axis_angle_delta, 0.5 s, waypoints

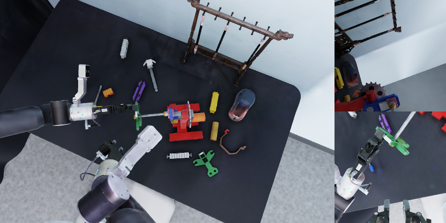R 311 67 307, 37 31 -88, -27 -87 -42, 21. L 457 105 216, 54 -84 5, -31 -14 94, 26. Camera 321 -96 1029, 21 11 -97, 48 -88 0

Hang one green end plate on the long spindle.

right position: 0.0 0.0 0.0; gripper: 2.1
left position: 3.0 -4.5 0.4; rotation: 0.18 -0.84 0.51 0.2; gripper: 0.0
